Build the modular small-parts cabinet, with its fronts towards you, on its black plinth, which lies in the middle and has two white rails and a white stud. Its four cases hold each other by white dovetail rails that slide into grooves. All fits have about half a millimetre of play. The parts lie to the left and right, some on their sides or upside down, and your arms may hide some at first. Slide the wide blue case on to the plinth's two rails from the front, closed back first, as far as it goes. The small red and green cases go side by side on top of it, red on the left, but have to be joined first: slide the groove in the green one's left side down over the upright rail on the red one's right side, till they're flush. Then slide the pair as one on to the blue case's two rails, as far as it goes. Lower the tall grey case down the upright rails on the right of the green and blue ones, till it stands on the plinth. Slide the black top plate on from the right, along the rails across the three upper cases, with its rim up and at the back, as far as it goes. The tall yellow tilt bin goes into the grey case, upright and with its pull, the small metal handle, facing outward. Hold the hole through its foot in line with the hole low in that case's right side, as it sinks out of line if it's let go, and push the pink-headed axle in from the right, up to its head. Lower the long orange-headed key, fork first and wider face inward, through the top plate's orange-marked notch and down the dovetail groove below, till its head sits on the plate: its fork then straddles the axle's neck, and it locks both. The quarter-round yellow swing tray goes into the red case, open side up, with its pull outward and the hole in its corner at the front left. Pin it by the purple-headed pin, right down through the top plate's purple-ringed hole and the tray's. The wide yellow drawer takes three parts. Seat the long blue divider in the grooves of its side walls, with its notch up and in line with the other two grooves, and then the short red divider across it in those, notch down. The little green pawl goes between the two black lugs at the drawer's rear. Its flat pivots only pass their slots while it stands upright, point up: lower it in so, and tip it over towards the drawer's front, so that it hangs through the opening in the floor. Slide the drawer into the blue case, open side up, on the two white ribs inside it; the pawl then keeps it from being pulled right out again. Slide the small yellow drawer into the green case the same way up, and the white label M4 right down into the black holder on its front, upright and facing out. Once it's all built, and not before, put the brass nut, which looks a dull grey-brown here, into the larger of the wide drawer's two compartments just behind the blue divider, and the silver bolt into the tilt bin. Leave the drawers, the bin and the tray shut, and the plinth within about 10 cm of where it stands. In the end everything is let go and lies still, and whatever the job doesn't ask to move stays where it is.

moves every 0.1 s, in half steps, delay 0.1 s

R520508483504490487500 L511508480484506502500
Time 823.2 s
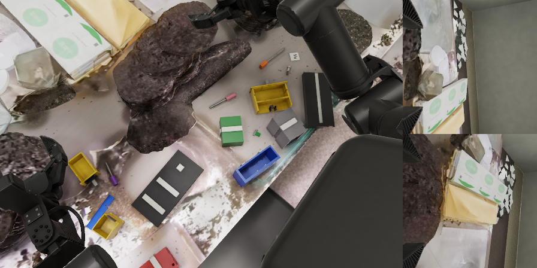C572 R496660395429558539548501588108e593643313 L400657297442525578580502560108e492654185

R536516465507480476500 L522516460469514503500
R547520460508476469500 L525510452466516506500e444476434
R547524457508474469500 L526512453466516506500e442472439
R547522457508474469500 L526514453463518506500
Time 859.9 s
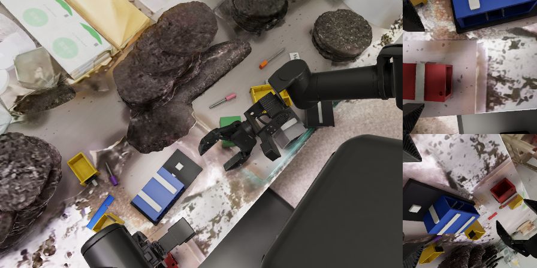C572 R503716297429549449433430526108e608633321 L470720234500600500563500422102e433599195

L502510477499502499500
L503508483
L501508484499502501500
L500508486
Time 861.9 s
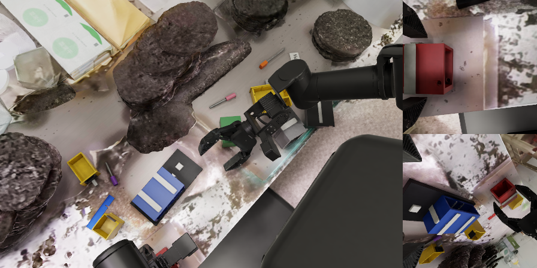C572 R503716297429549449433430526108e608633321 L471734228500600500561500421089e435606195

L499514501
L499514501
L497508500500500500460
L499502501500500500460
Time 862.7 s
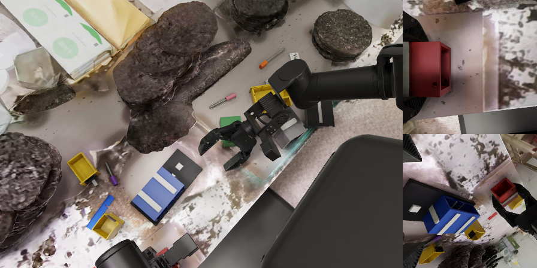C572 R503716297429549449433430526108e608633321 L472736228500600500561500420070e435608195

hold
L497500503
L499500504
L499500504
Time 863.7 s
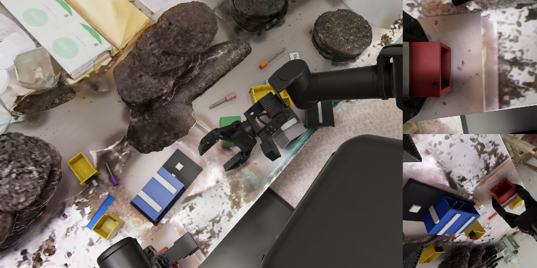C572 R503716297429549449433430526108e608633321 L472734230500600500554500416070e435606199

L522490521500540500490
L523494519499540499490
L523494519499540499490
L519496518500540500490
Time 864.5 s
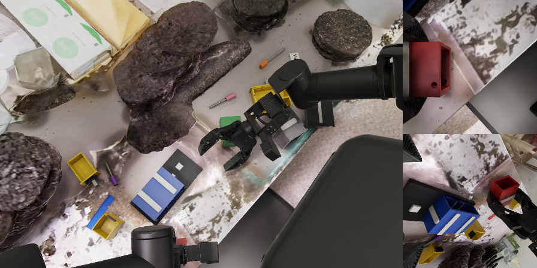C572 R503716297429549449433430526108e608633321 L482732240501600501499501400070e439599222

L516496518499540501490e518488539
L517496520499540501490
L517496520500540500490
L513496521500540500490
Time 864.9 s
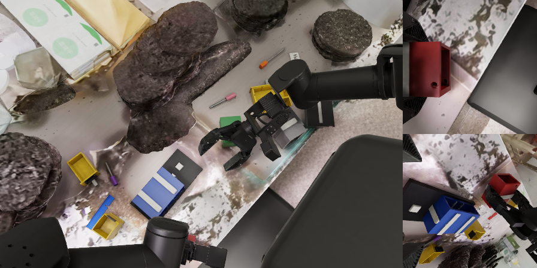C572 R503716297429549449433430526108e608633321 L486731245501600501470501405070e443596231

L513496518499538501490e512494520
L513498521500538503490e509500511
L519500518500534500490
L513500513500524500490
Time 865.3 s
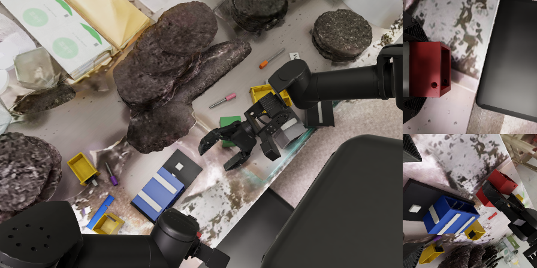C572 R503716297429549449433430526108e608633321 L490731249501600500445501417070e446595235

L500506506499512501490e493514485
L497514500499506501490e484526471
L504516499499502499490
L506514500499506499490
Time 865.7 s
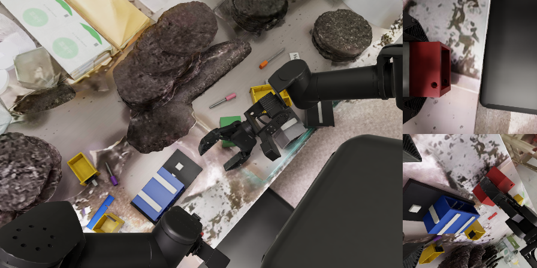C572 R503716297429549449433430526108e608633321 L491733250500600500439500420070e446598234

L501514504500506500490e493524479
L501514501500506500490e490528470
L503510497
L503502500
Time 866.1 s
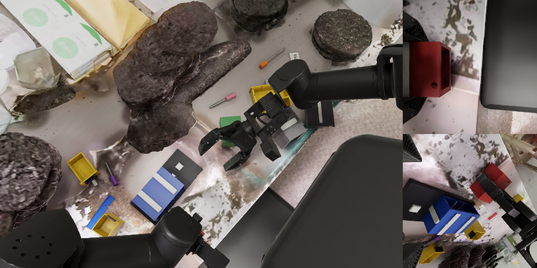C572 R503716297429549449433430526108e608633321 L491735251501600500436500423070e445601232

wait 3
L500504497
L500510497
L500508497500500500514
L501502499500500500513e496510487
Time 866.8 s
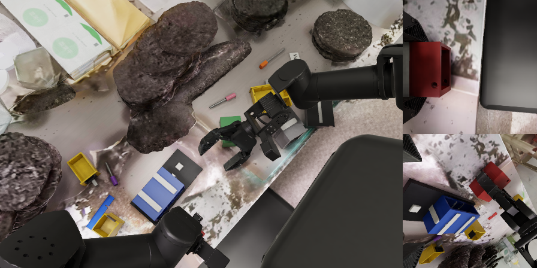C572 R503716297429549449433430526108e608633321 L491736251501600500437500423071e445602231

L501500499500500500511e496508487
L501502499500500500505
hold
hold
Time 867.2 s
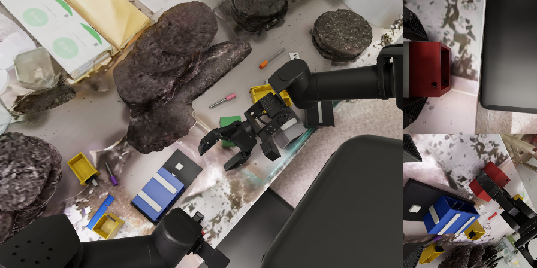C572 R503716297429549449433430526108e608633321 L491736251500600500436501423082e445603230

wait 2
L499484499
L499470499
L500438500e473466474
L500414503e467450465
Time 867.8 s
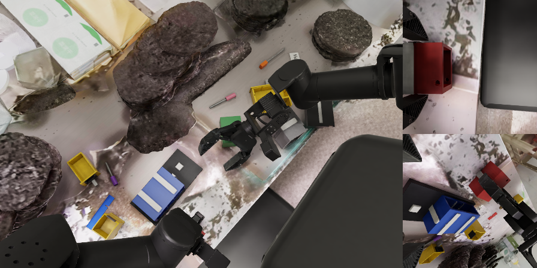C572 R503716297429549449433430526108e608633321 L491730250499600499436499423082e443600229

L503442506
L502478507
L500496500
hold
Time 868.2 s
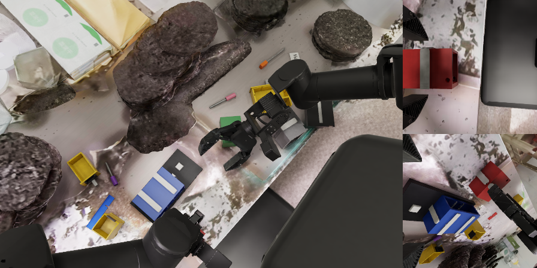C572 R503716297429549449433430526108e608633321 L491723251500600500436500423082e440595226

hold
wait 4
R506502508513492498500 L497496500504500499524
R509502517527482495500 L496492499510498496524
R506498525531478494500 L487486493518498490520
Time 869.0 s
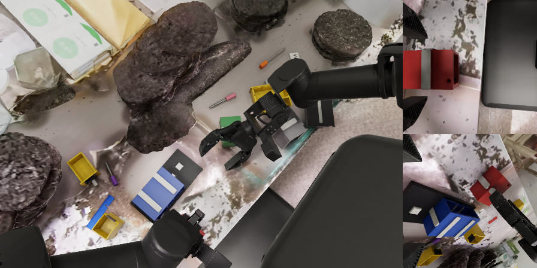C572 R505717298434556449430430515108e609631322 L491722251502600504436504423099e438594222

R503494525532480495500 L483478489525498485509
R506496525532480495500 L479476485528496485500
R506496523532478495500 L481474485529496484500
R506496525530476495500 L480474483529496484500
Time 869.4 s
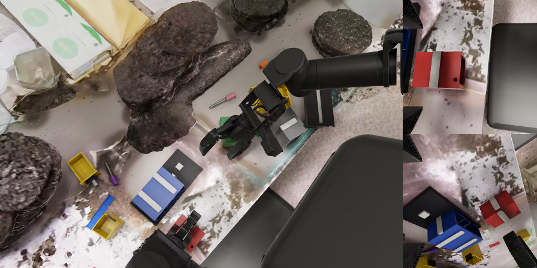C572 R506717303445570455427433487108e608627326 L488717251513596526439529426108e433590208

R506496523528474494500 L479476485529498487500
R506498523527472492500 L479476485528498485500e491494391
R506496520525472494500 L480476483529496484500e501498381
R505496521524470493500 L471478486531494485500
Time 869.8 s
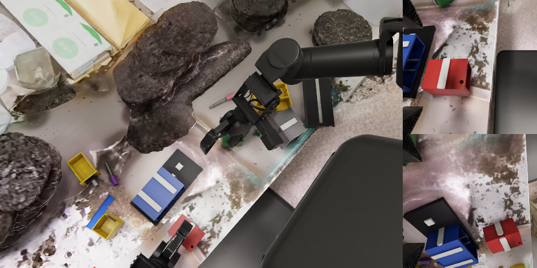C572 R509718308457581460429443460108e605625329 L485710250523584548445552435108e431587188

R506496520522468491500 L474478486529496484500
R502496524522470491500 L474478486528496485500e521508403
R505498524522470488500 L474478486528496485500e527516401
R505498521521470490500 L474478489529496484500
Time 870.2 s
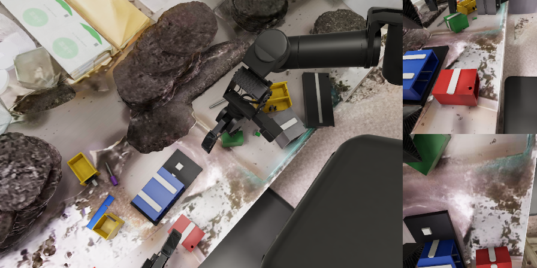C572 R511718312473590466436457436108e598623332 L481704247532568566454572448108e434588171

R503496523521468490500 L474478492531498485500
R506498523521468490500 L483490492517498491500e519518457
R503498523521468490500 L491504492e519514463
R507498524520468488500 L497502500
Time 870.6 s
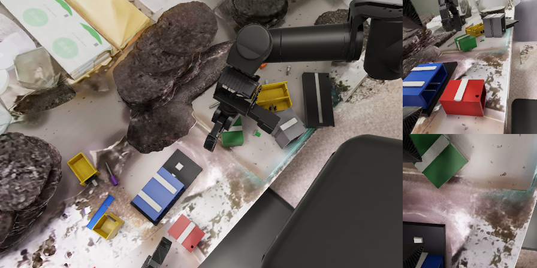C572 R513718316487596476451473417108e588622335 L478701246536556575460582459108e438590161

R506498523517468488500
R506500523515468487500
R506504523514466483500 Le508506486
R506510523512466481500 Le510506484
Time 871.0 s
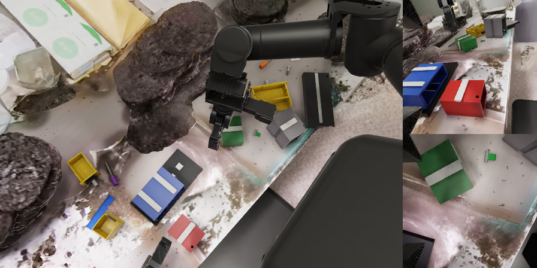C572 R515718321502599486471487405108e577621335 L478701247536556575459582459108e439591159

R505514521511466483500
R506516520508470483500e428470500
R504514515505474486500e435466501
R505510527510478487500
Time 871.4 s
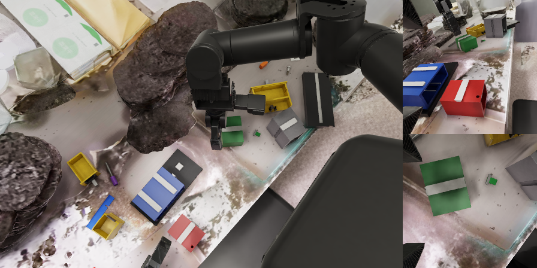C572 R516722324516599493491494401108e563618334 L478701247535556575460582459108e439592158

R506510517507482490500
R504510510506484491500
R507510510504486490500e460474495
R506510508503486491500e457470495
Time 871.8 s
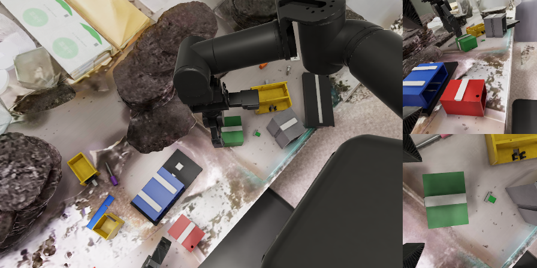C572 R517724326523597498502497400108e555615333 L478701247535556575460582459108e439592158

R505506521507486493500
R504504513504492496500
hold
hold
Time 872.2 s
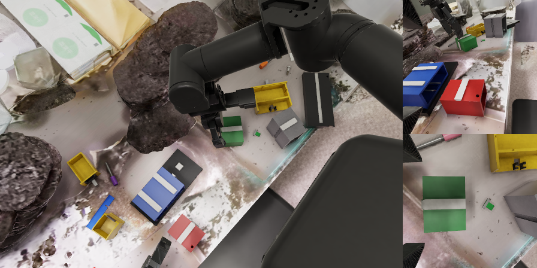C572 R518725328526597502508500400108e550612332 L478702247535556575460582459108e439592158

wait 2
R506520503
R509538503
R511532497
R513528496
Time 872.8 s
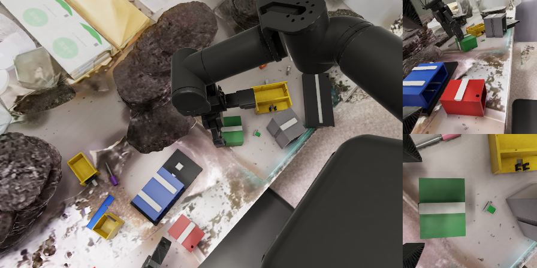C572 R519730329526597502509500400108e549613331 L478702247535556575460582459108e439592158

R508528497e491502494
R511528497e490500493
R507520504
R504514504
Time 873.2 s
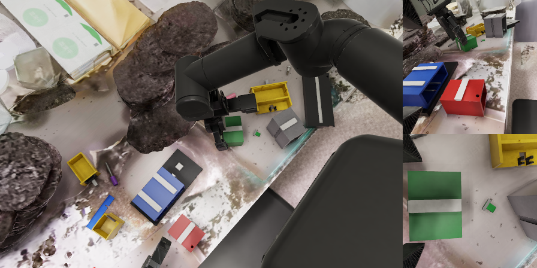C572 R520735329526597502508500400108e549614329 L478702247535556575460582459108e439592158

R504514499
R507516496
R507516496
R506516497
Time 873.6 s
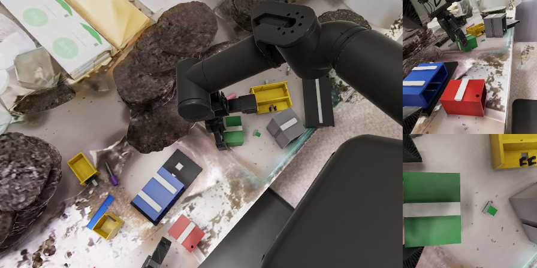C572 R521737329526597502508500400108e548615329 L478702247535556575460582459108e439592158

R506512497
R504508496500500500460
R503504497500500500460
R501502499500500500460
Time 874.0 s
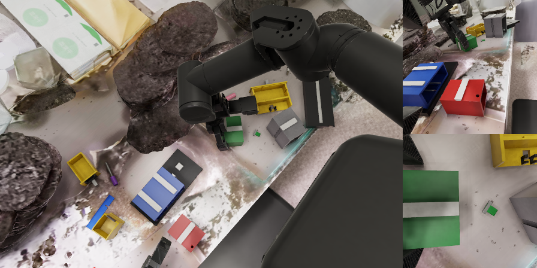C572 R521738329526597502508500400088e548616328 L478702247535556575460582459108e439592158

R501502499500500500460
R501502499500500500460
R501502499500500500460
hold
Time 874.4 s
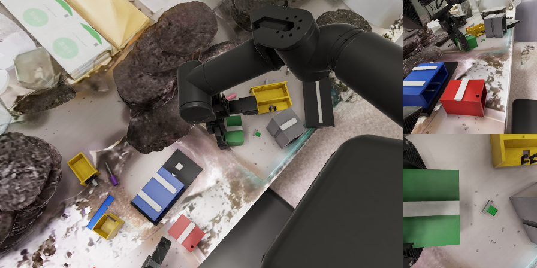C572 R521738329526597502508500400088e549616329 L478702247535556575460582459108e439592158

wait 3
R498486487501512501490
R495472476501524504490
R490476465500534506490
R487486465502538507490
R488492461502540507490
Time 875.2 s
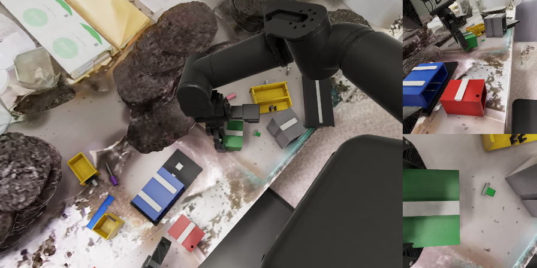C572 R520734323523597500486503401088e555618331 L478702247535556575460582459108e439592158

R489492462502540507490
R489492459502538507490
R489492459500538506490
R489492459500538506490
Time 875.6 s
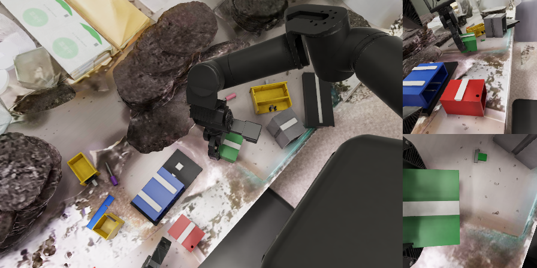C572 R518733316518598496458504409088e565622332 L478702247535556575460582459108e439592158

R489490462502538507490
R491490458500538506490
R491490458499538504490
R489490456499536504490
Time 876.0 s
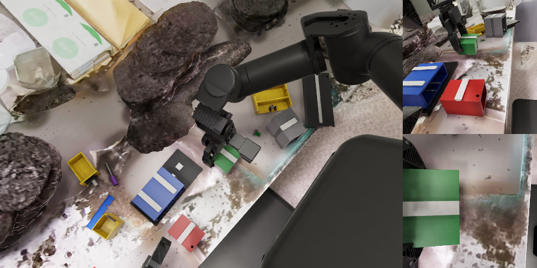C572 R516731308513599493434504425088e575625332 L478702247535556575460582459108e439592158

R489490459500536506490
R488490458497538506490
R491490458497538506490
R489490459497538506490
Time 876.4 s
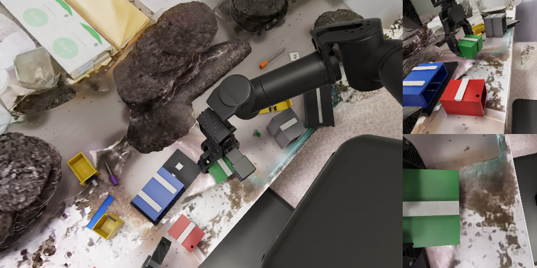C572 R514730301507599491415501447088e583629330 L478702247535556575460582459108e439592158

R489490456496538504490
R489490456496538504490
R489488456496538504490
R489488456496538501490
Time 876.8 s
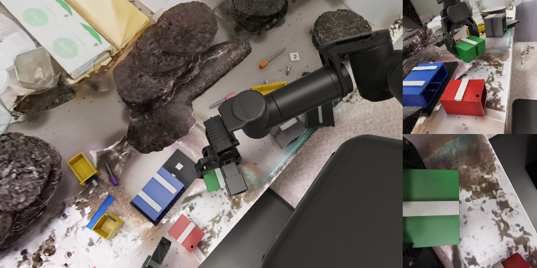C572 R512728293502599488404499473088e589633326 L478702247535556575460582459108e439592158

R488490458494538503490
R485488455493538504490
R487488456494538503490
R484488456494536503490
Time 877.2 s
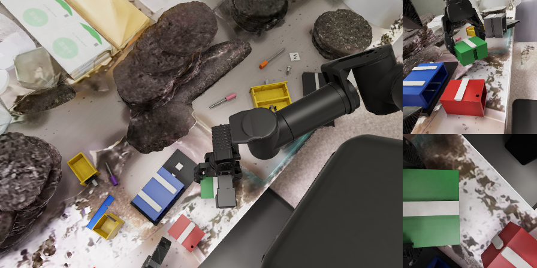C572 R510727286497599485400497502088e593638320 L478702247535556575460582459108e439592158

R485488455492536503490
R487488456492538503490
R484488456492538503490
R484488454492538503490
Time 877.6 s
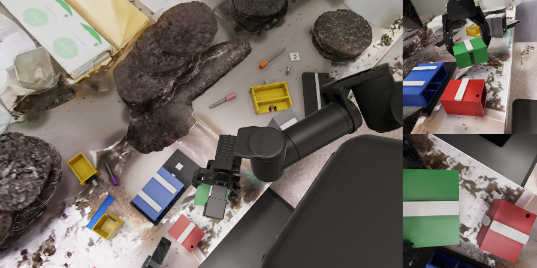C572 R509725278492598482405498530088e594643312 L478702247535556575460582459108e439592158

R484488456493538502490
R485490458492536503490
R485490463492532503490
R488492475494524500490
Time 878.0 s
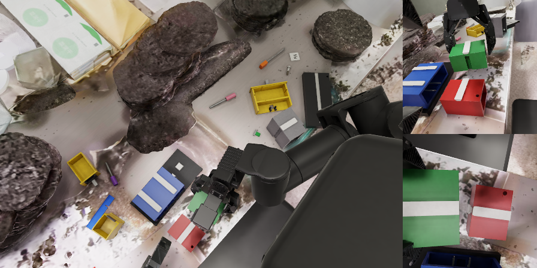C572 R507724271487597480416500554088e594648303 L478702247535556575460582459108e439592158

R487500482497512503490
R490508490497506503490
R494514494499506501490
R493512496500506500490
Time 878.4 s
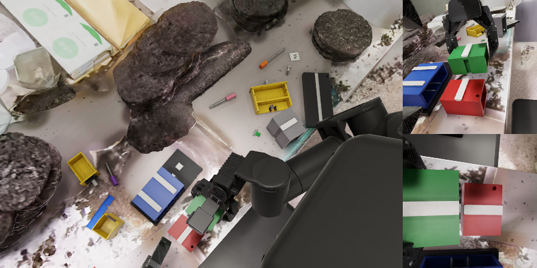C572 R506725268485597480420500560088e593650298 L478702247535556575460582459108e439592158

R493510493500506500490
R491510494
R493508496499504501490
R494502500
